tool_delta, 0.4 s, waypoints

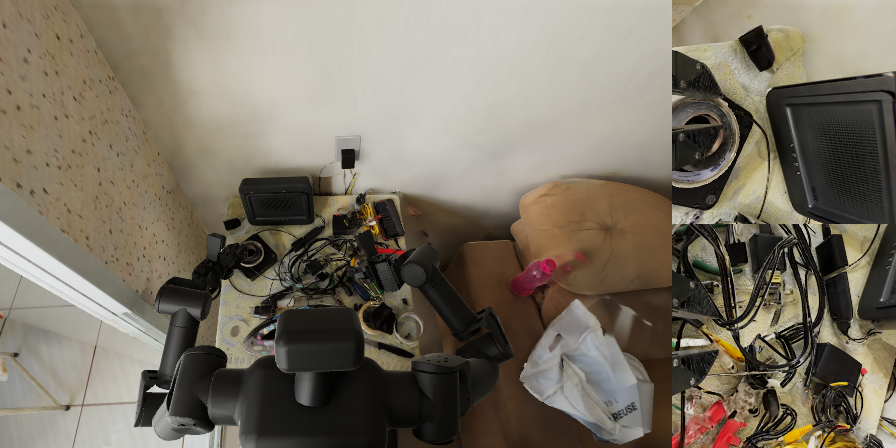R 67 1250 532, -33 84 42, 86 9 50, 30. L -319 1229 588, 25 62 74, 95 0 -31, 26. Camera 1302, 0 87 48, 100 0 0

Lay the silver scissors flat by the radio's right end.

R500500500500500500501 L474498405508503495501
